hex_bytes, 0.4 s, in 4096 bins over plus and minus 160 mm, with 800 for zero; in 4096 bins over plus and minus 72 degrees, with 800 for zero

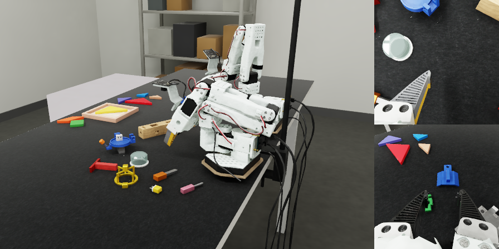R 36 280 1058, -57 46 68, 78 4 63, 32. L -29 302 717, -47 86 21, 44 3 90, 110. Camera 340, 0 35 94, 100 0 0

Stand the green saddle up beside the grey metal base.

6857328AA8748777A2B5C800800800800800800000
